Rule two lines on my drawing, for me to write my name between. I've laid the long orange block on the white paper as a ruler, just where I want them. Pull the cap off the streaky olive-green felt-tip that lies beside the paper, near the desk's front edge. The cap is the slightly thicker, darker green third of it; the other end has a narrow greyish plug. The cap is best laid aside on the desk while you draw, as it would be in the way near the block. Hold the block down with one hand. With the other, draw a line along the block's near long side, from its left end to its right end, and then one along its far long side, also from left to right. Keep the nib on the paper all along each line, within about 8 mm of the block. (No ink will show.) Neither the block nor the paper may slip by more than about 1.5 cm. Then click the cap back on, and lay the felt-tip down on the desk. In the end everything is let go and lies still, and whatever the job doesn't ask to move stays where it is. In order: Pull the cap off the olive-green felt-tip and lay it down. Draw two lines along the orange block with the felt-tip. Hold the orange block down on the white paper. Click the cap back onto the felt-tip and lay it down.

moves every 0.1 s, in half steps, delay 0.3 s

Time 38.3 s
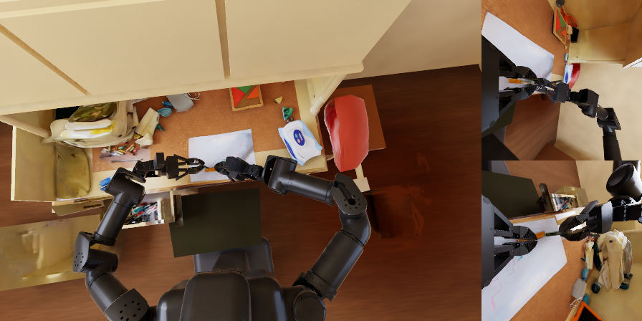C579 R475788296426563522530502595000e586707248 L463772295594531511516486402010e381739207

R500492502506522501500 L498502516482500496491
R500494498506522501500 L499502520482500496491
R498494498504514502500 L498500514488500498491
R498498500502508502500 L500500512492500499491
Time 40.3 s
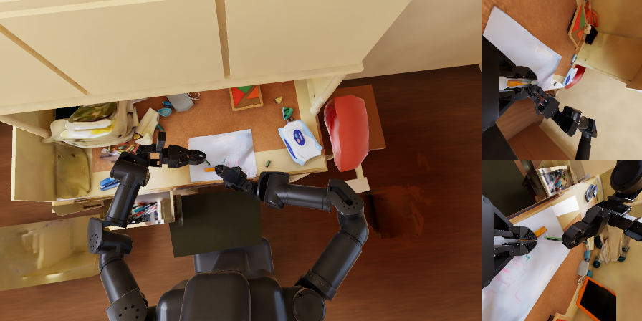C579 R475792296435561545553495584000e587712247 L463776304596528501514457411010e392738221

R502508500
R502508500
R504508499
R504508499
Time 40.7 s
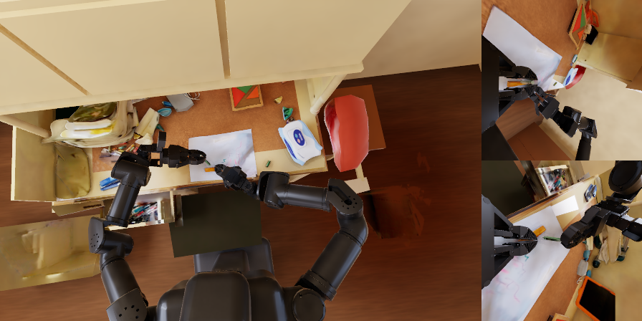C579 R475792296434560545553495584000e586713247 L464777304596528501513457411010e393738221

R504508499
R504508499
R504508499
R506508499
R506508499
R506508499
R506508499
R506508499
R506508499
R506508499
R506508499
R506508499 L488504500
R506508499 L478506499
R506508499 L470510498
R506508499 L470510498
R504508499 L470512498
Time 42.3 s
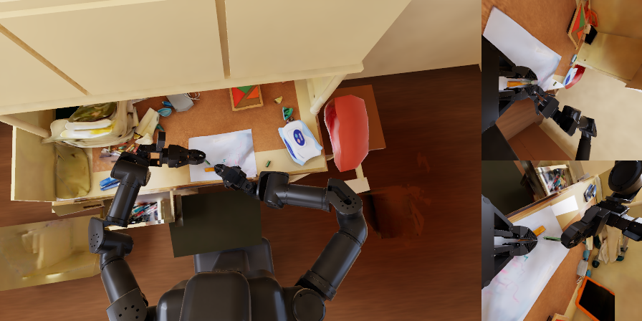C579 R474792296434560545553495584000e586713247 L462777304596527501513458410010e393738221

R504508499 L474512499
R506508499 L480514495
R506508499 L487516492
R504508497 L495518491
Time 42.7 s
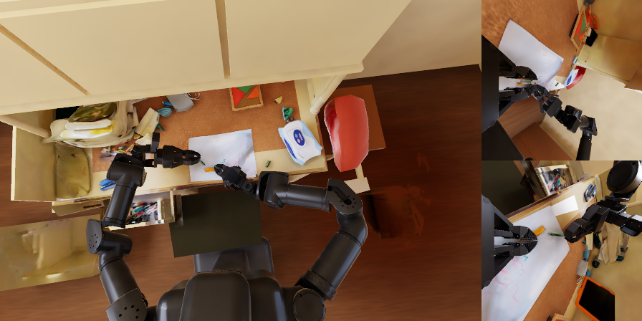C579 R474792296434560545553495584000e586713247 L456778304596527502513458410010e392738220

R504508497 L501516492
R506508499 L503514492
R506508499 L505514493
R504508497 L505510495
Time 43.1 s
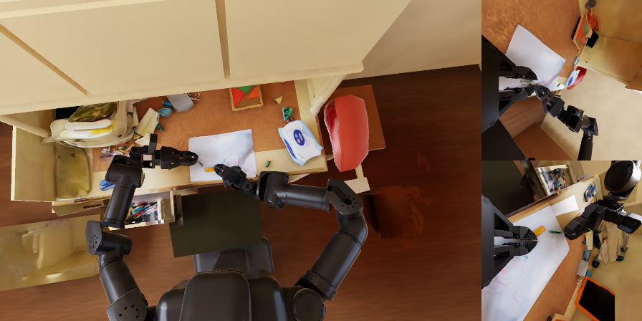C579 R474792296434560545553495584000e586713247 L455781303596527502514458410010e392738220

R504508497 L502506496
R506508499 L512506500
R506508499 L520506501
R504508497 L528506502
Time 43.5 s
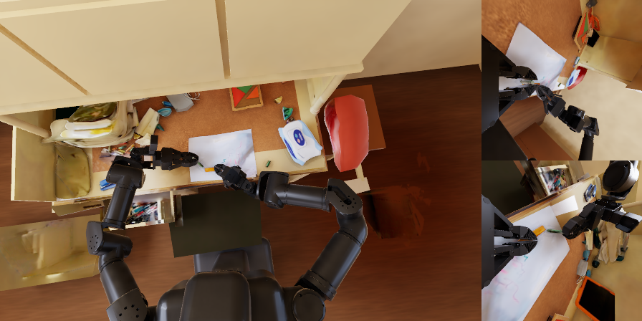C579 R474792296434560545553495584000e586713247 L455781303596527502513458410010e392739219

R504508497 L526506499
R506508499 L526506499
R506508499 L526506501
R504508497 L528506500
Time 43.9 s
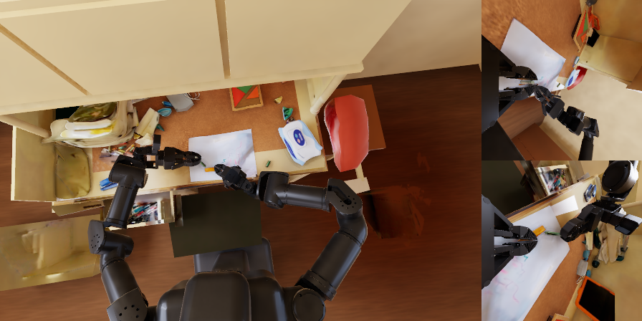C579 R474792296434560545553495584000e586713247 L459781303596527502514458410010e393739220

R504508497 L528506500
R506508499 L526506499
R506508499 L526506499
R506508497 L526506499
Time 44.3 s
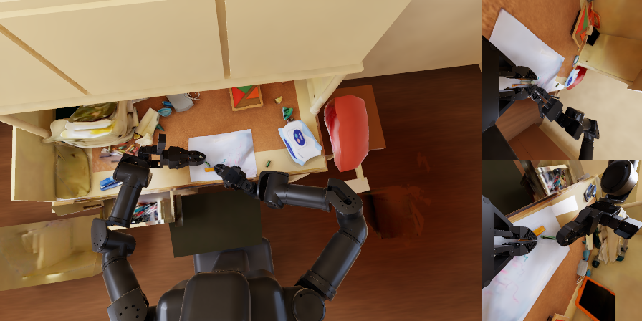C579 R474792296434560545553495584000e586713247 L464781304596527502514458410010e395740221

R504508497 L526506499
R504508499 L528506500
R506508499 L526506501
R506508497 L526506499
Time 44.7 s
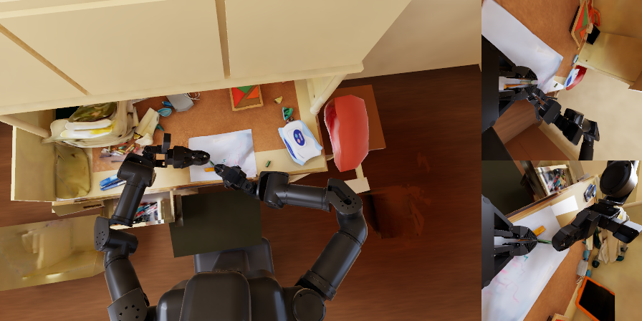C579 R474792296434560545553495584000e586713247 L468781305596527502514458410010e397740222

R504508497 L526506501
R504506499 L526506501
R506506499 L526506499
R506508497 L514506500
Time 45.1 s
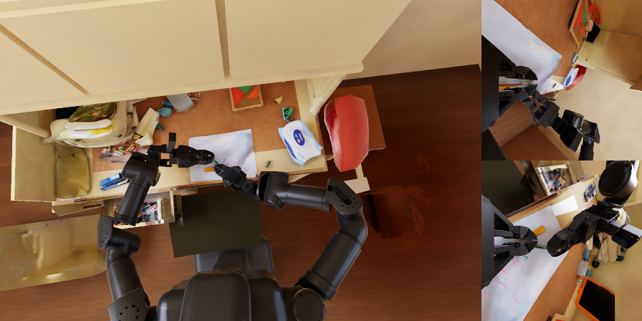C579 R474792296434560545553495584000e586713247 L473781305596527502514458410010e399740223

R504508497 L506506499
R504508497 L498498504
R506508499 L493488509
R506508497 L486482512
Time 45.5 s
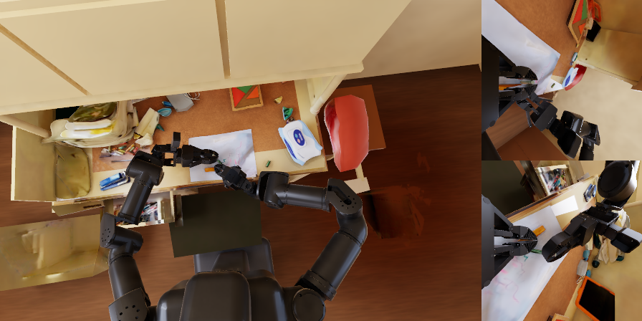C579 R474792296434560545553495584000e586713247 L476781306596527502513458410010e400740224

R504508497 L484480512
R504508499 L489488509
R503496504 L489490509
R503486510 L485488510
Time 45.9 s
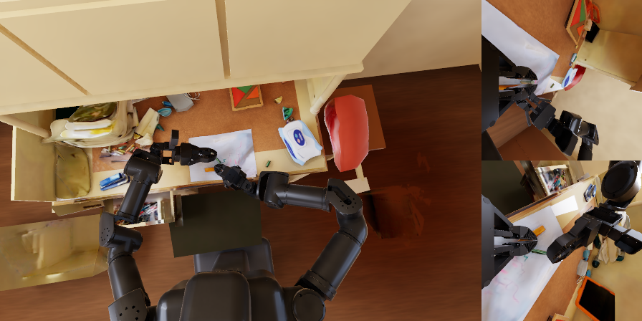C579 R474792296434560545553495584000e586713247 L474779308596527502513458410010e400739225

R503484510 L489488509
R501474510 L487486508
R499464508 L483484510
R497456508 L480482514
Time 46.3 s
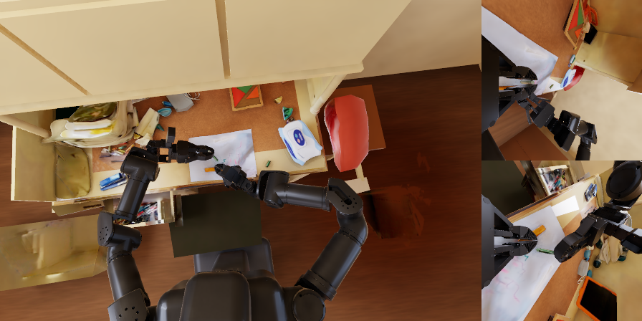C579 R475792297435561544553496584000e586712247 L472776310596527502514458410010e400737226

R497456506 L480482514
R499456508 L480482514
R499458508 L480480514
R499470508 L489488509
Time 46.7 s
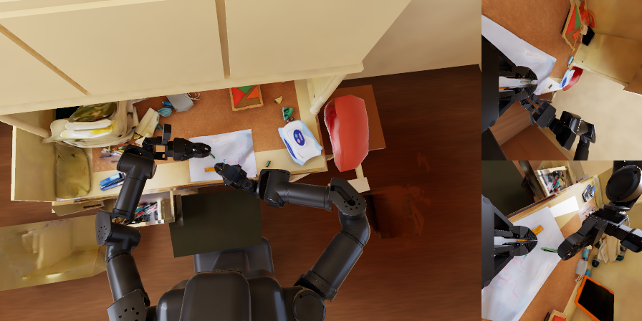C579 R475787297435562544553496584000e587709247 L468773312596527502513458410010e400735228

R497482506 L498496504
R499490506
R499490506
R499490506
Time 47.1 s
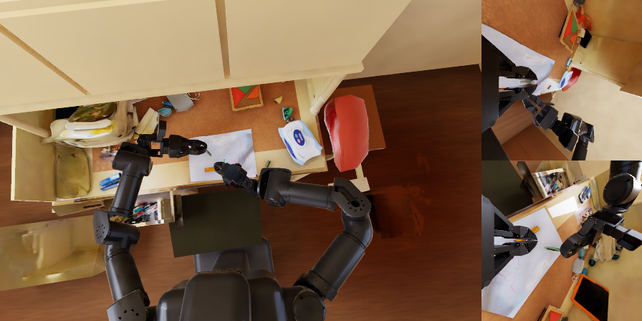C579 R475783297435561544553496584000e588707247 L465771313596527502514458410010e400733229

R499490506
R499492504
R500494502
hold
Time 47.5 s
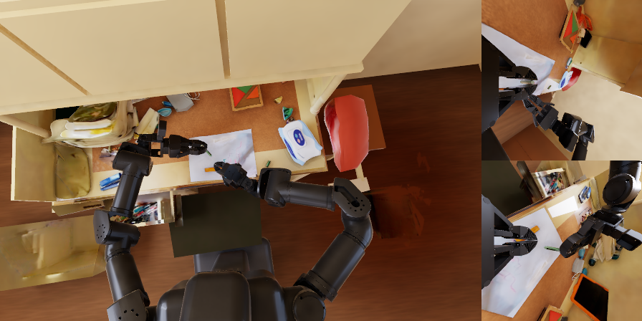C579 R475782298435561545553495584000e588707247 L465771313596527502514458410010e400733229

hold
hold
hold
R498498502e498498502
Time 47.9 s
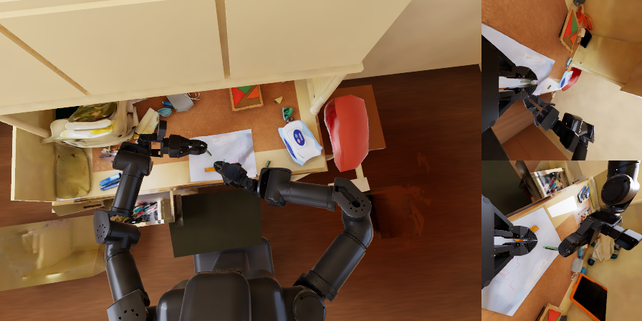C579 R475781298435561545554495584000e588706247 L465771313596527502513458410010e400733229

R491494507506492501500e495494505
R482488514514482502500e491486509
R477484519518474500500e486480512
R477482519523466497500e482472516
R480482516527456493500e478466517
R489490507530448488500e476460517
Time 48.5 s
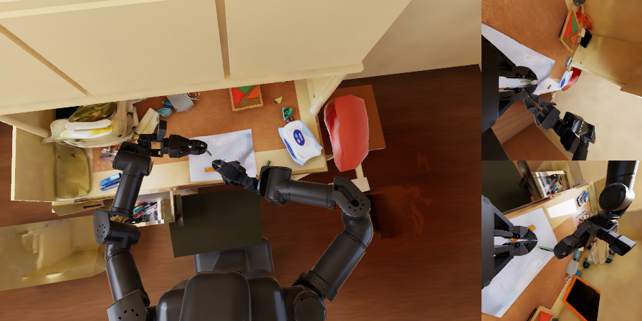C579 R472779300429557542543489589000e587704249 L465771313596527502513458410010e400733229

R504502499531442478500e474454517
R525516491530438470500e474450515
R552528489529436459500e474446513
R588542493527436449500e475444509
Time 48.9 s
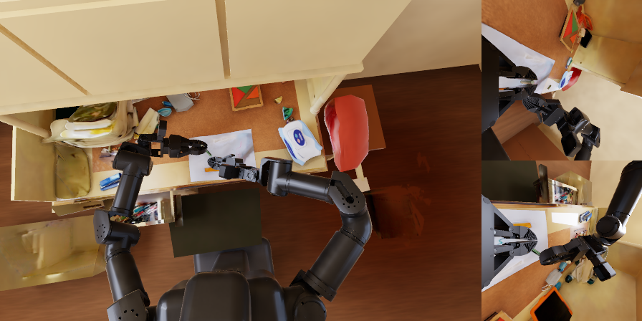C579 R469777300421556524506467594000e583696252 L465771313596527501513458410010e400733229

R617544501524438443500e473442507
R647542515520444436500e475444503
R668532526517450434500e478446499
R673514537514458435500e480452497
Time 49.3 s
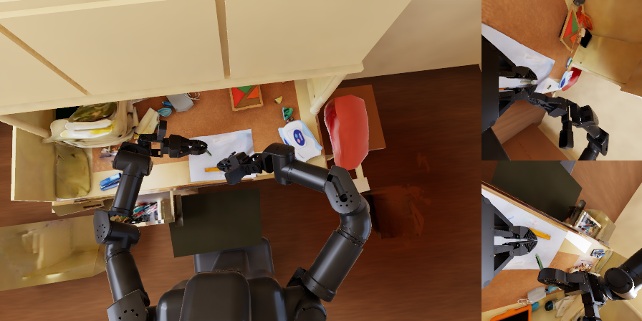C579 R485784296438579502450459577000e578686253 L465771313596527501513458410010e400733229

R668498540512466439500e482456496
R648486537511476447500e487462494
R615482533507484459500e491472495
R568484519503490476500e494484497
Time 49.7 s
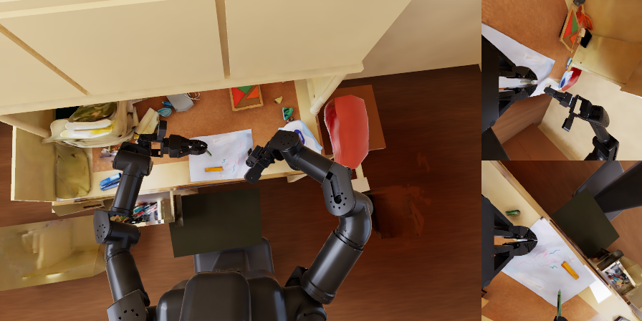C579 R519789302480598497415485551000e574677253 L465771313596527501513458410010e400733229

R527492510501496490500e496492499
R508498501
hold
hold
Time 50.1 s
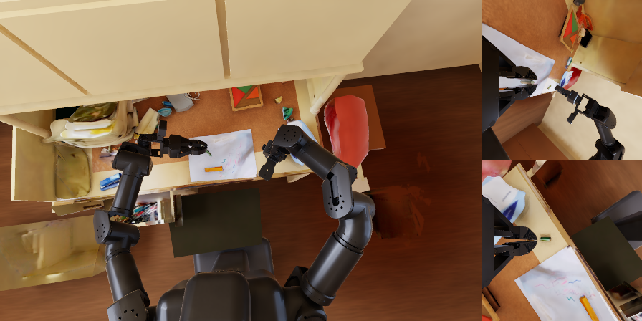C579 R535786306500600500410500544000e573672253 L465771313596527501513458410010e400733229

hold
R497508492500500500528 L512496502486492496491
R494514485500500500528 L522494503475482493491
R496510487500500500524 L518494500483486494491
R496508487500500500510 L512496500484488496491
R494510487 L516494504480484495491
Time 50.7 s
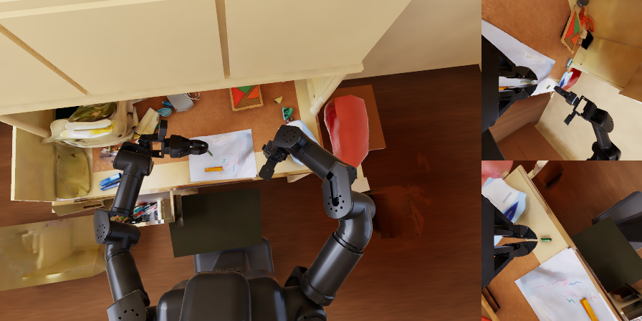C579 R534787305500600500410500544018e572672253 L468770314597525505518449416010e400733229

R496512485 L516492502483486494491
R498510488 L514494500485486494491
R496510487 L514496502484486496491
R495510489 L514494502485488494491
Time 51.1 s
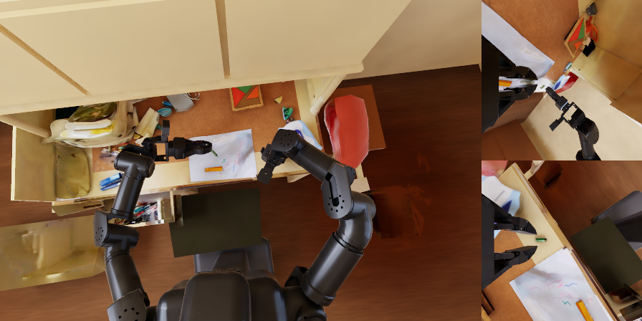C579 R533789302500600500410500544027e572672252 L471769314597523511523438425010e398735227

R497508492 L512494504487490494491
R499510494 L512496502488490496491
R499512494 L512494502490490497491
R499512494 L510494499490492497491
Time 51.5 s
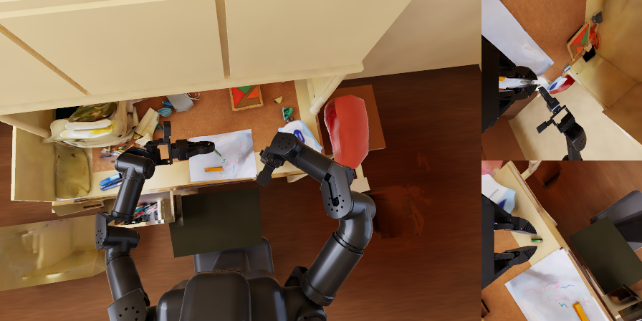C579 R532790300500600500410500544028e572672253 L474769315596522517528430435010e398737225

R499510492 L508496501490492497491
R499510494500502500500 L508496501492494497491
R499510494 L508496501492494497491
R499508494 L506498501494494497491
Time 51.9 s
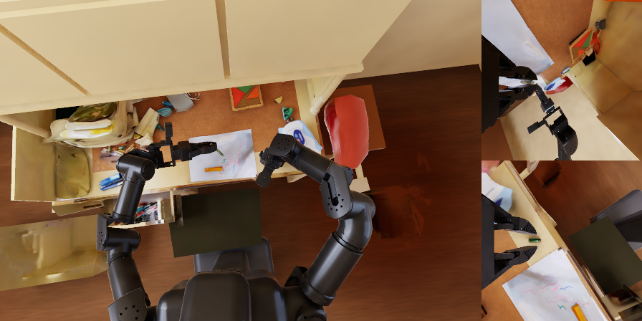C579 R532792300500600500410500544028e572672253 L476768315595522522530425442010e398739224

R499506496 L506498501494496497491
R500508498 L506498501494496497491
R500508498 L506496503494494497491
R500508500 L504498501494494497491
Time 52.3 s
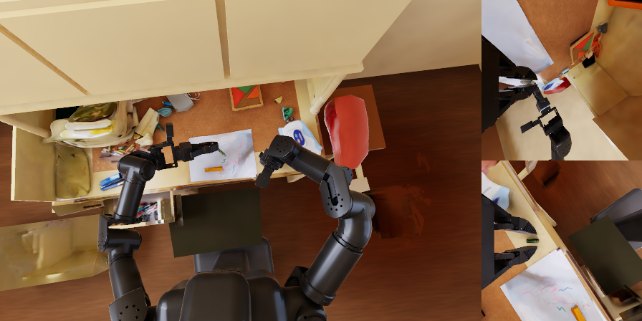C579 R532793299500600501411500545028e572673253 L477768315595521524531421447010e399740223

R500508500 L506498501494496497491
R500508500 L506498501494496497491
R500508500 L506496503494494497491
R500508500 L504498501494494499491
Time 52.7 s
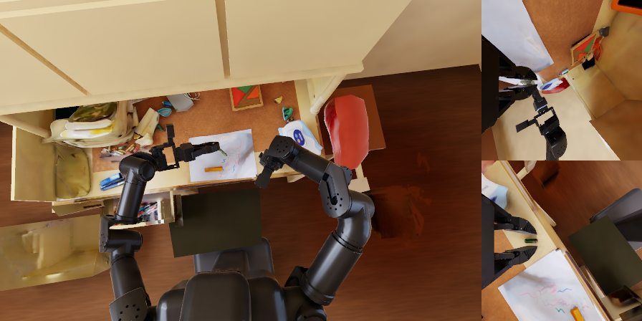C579 R532794299500600500411500545028e572673253 L479768315594521526532419451010e399741223

R500506502 L506496501494496497491
R500506502 L506496501494496497491
R500506500
hold
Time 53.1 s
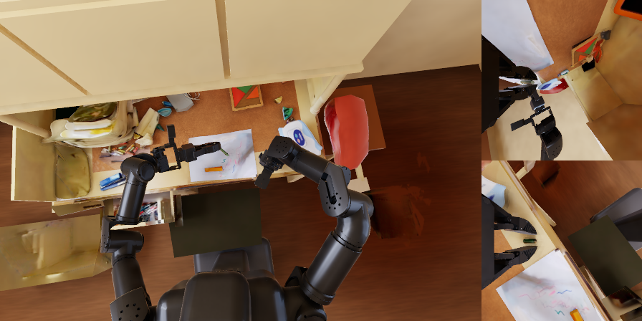C579 R532795299500600500411500545028e572674253 L480767315594521528532416455010e400742222

hold
hold
hold
hold
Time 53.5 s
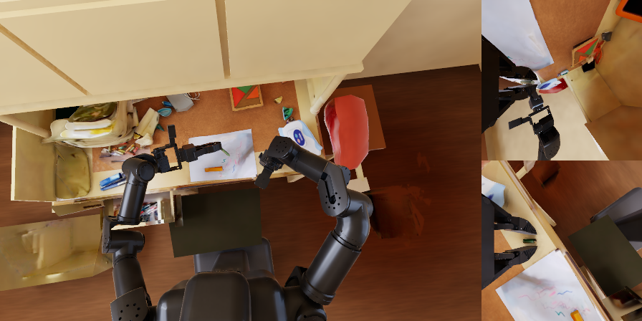C579 R532796299500600500411500545028e572674254 L480767316593521529532416457010e401743222

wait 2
R500502500500500500473 L500502500
R500502500500500500473 L502504500498498500491
R500502502500500500480 L502506498
R502502502500500500489 L504506499
R500502500500500500489 L502506498498498500491
R500500498500500500489 L502506500
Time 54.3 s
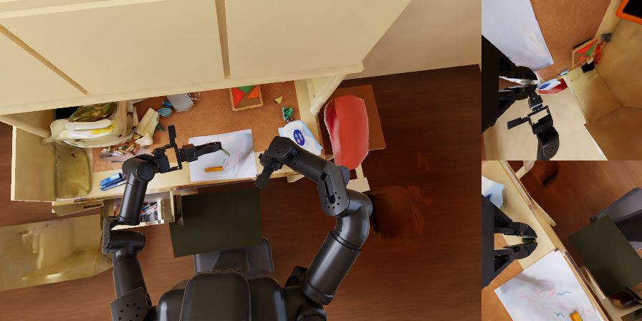C579 R532796299500600500411500545012e572675254 L480768315593521530532415458010e401743222

L502506498
L504504501498498498491
R500490498 L504506501
R500478498500498500490 L504506499
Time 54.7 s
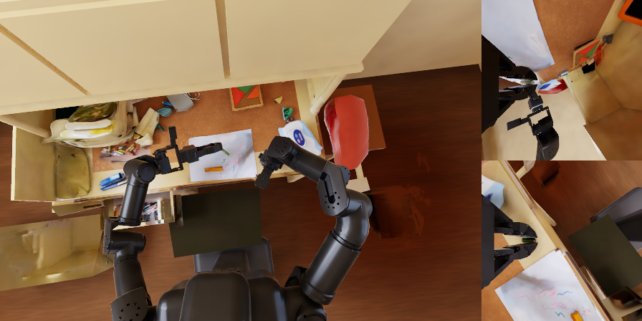C579 R532796299500600501411500545012e572674254 L481769315593521530533415459010e401744221

R492472501504488501490 L502506500498498500491
R484476502508478501490 L502506500
R476484499510470503490 L504504499498498500491
R472488498512466504490 L504504499
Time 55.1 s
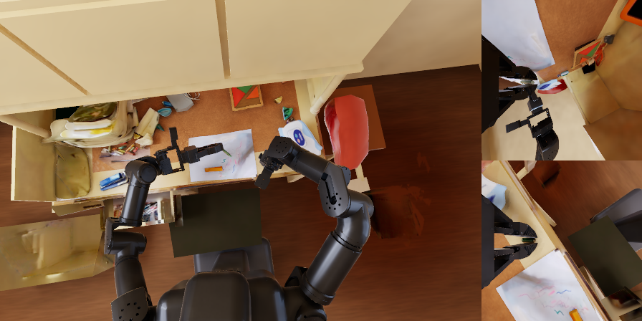C579 R531794299500600502409499542012e572673253 L482770315593521531533414461010e402745220

R472490498512464502490 L506502499496498499491
R470490498512464502490 L506502499
R470490498512466504490 L506502497498498498491
R472490498510466503490 L504502497
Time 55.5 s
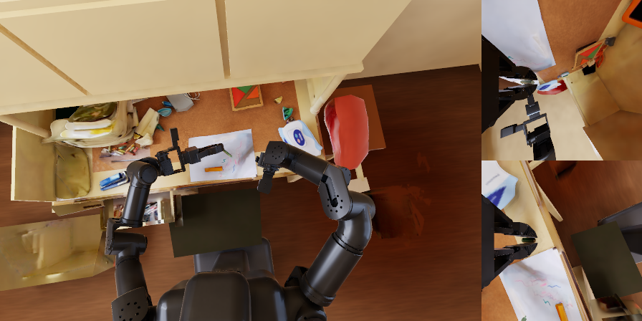C579 R527792299497600509402496519012e571670252 L482771315592521532533413463010e402746220

R472490498510464503490 L504500499498498500491
R470488500512464502490 L506496501496498499491
R472490498512466502490 L506496499
R470490498512464504490 L506498497
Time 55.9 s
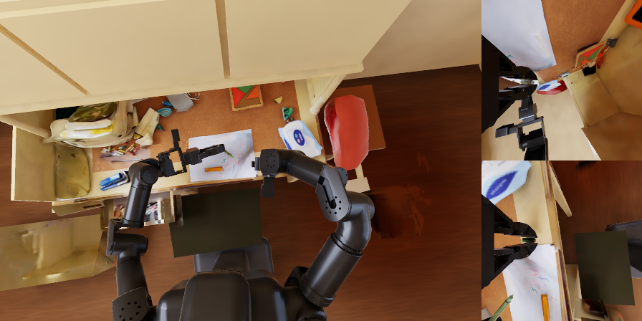C579 R521790299492598516400493493012e569668252 L483771314592521533533413465010e403747219

R472490498512466504490 L504498497498498500491
R472490496512468504490 L504496497
R482492500508480501490
R484490500508482501490 L502498500498498500491
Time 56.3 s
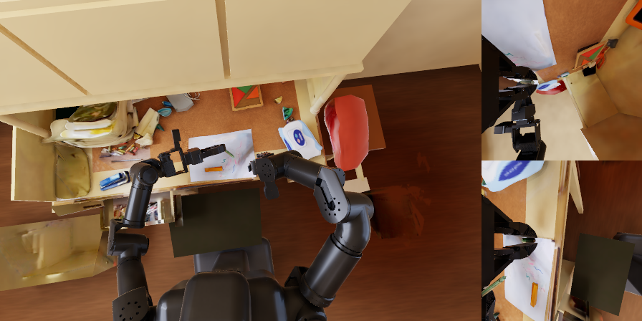C579 R516789298486597521406493468012e568666252 L485770314592522534533412466010e403748219

R482488502510476501490 L504498499
R482490500508478503490 L504498499
R484488502506480503490 L504498499
R486488502508480501490
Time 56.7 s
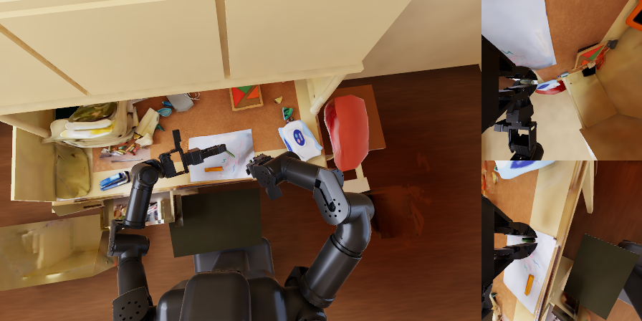C579 R513788298481595524412495452012e568665251 L485770314591522534533411468010e403748218

R488488502508482501490 L502498498498500498491
R488490500506484503490 L502498498
R490490503506486503490
R492490501504488501490 L502500500
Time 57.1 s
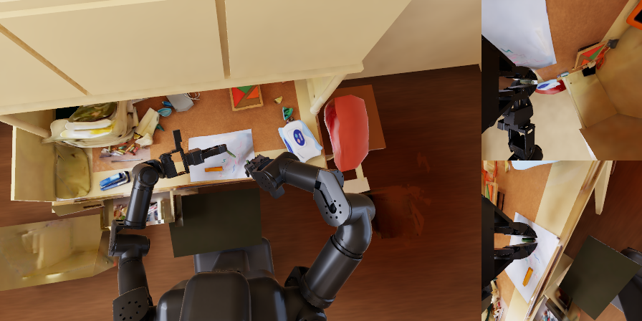C579 R510786298476594525420496440012e568664251 L486769314591521534533411468010e404749218

R492490501504490501490
R494492501504490501490 L502500498
R492492501504490501490
R494492503504490501490 L500498498
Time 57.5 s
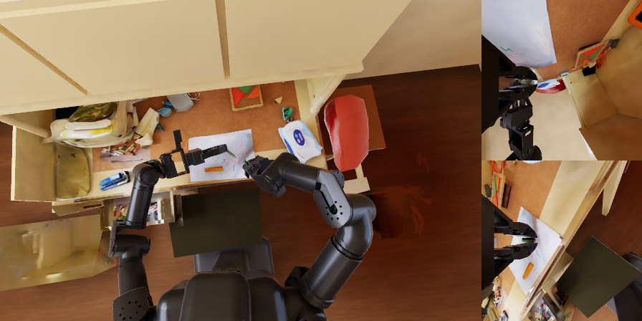C579 R508785298473593526426497433012e568663250 L486769314592521534532411468010e404749218

R494492503504492501490 L500498500498498500491e490496499
R496494501504494501490
R494494501504492502490 L500502500
R494494501504492502490
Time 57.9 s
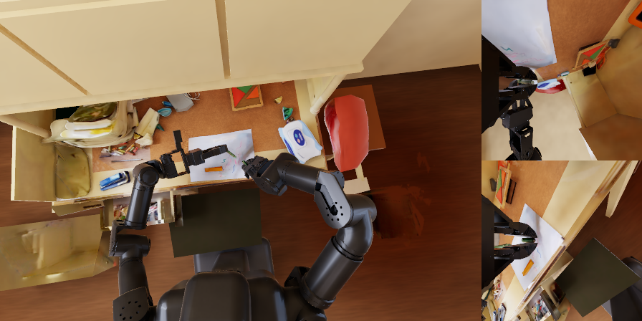C579 R507784298471592526431499428012e568662250 L486769314592520535532410469010e404749218

R496492503504494501490 L502496500
R496492501502494500490 L502496500
R494492501504492501490
R496494503504492501490 L502500500
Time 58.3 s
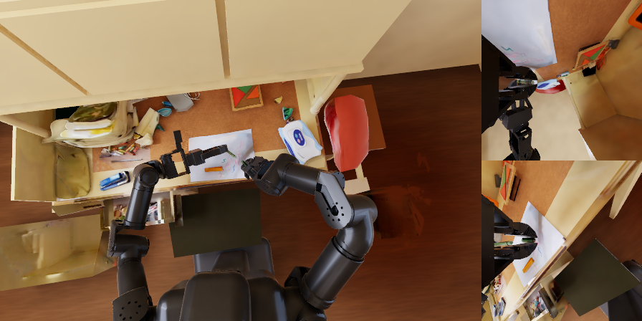C579 R506783297469591526435500424012e568662250 L486769313591521535532411469010e403749218

R494494501504492501490
R496494503504492501490 L500500498
R496494501
R500496502
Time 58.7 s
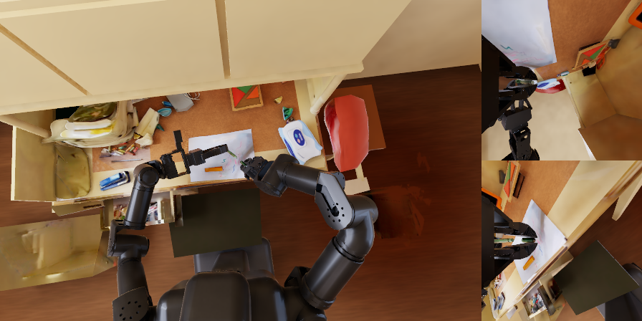C579 R505783297467591526440501420012e568662249 L487769314591521535532410469010e403749218

R500496502
R499496504
R498496504
hold
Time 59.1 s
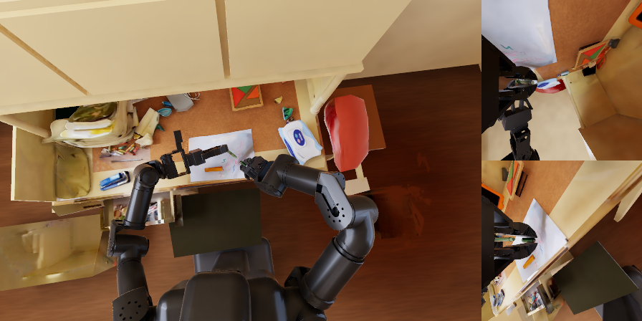C579 R505782297467591526441502419012e568661249 L487769313591521535532410470010e403749218

hold
L507504495498502500491
L511510491
L511510491
L513510490
L515512490
L515512490
L513510492
L513510492
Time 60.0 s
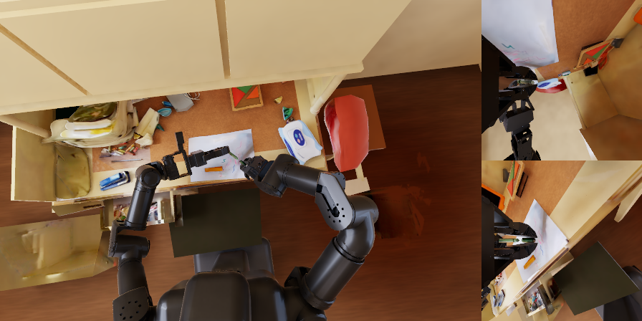C579 R505782298467590527441502419012e568661249 L489770311592521534532410470010e404750217

L511510491
L511508491
L509508493
L509508495e498498502
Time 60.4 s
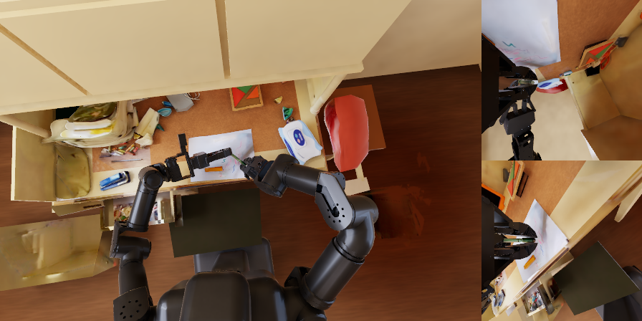C579 R505782298467590526441502419012e568661249 L491771310592521534532410470010e404751216

L509508495e496496501
L509508493
L509508491
L509508491
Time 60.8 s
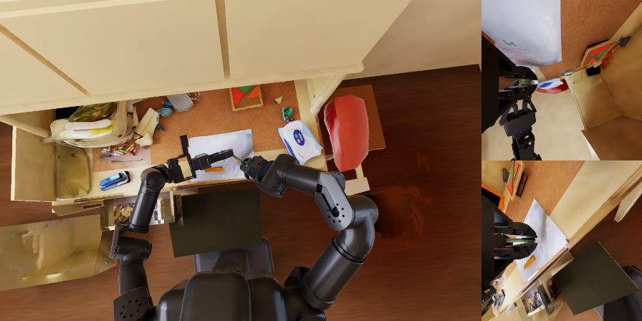C579 R505782298467591526441502419012e568661249 L492772309591521535532410470010e404752215

L511508489
L511510489
L514510488
L516510486
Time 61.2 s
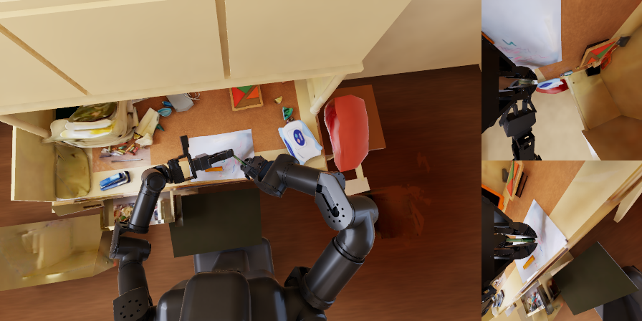C579 R505782298467591526441502419012e568661249 L493772309591521535532410470010e404752215

R496498499 L516512486
R496498501 L516512484
R496498501 L516512484
R496498501 L516512486
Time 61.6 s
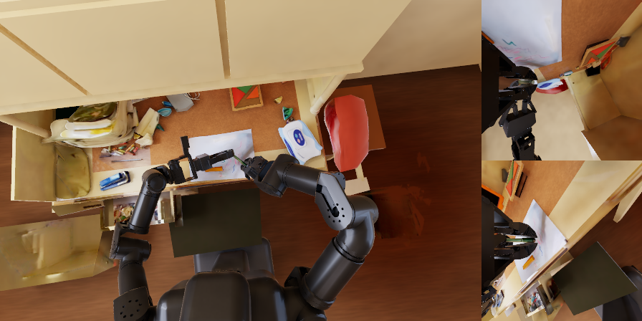C579 R505782297467591526441502419012e568661249 L493773309591521536532410470010e404752214

R496496501 L516510486498506502491
R494496501 L516510486498506502491
R494496503 L514508486
R494496503 L514508486
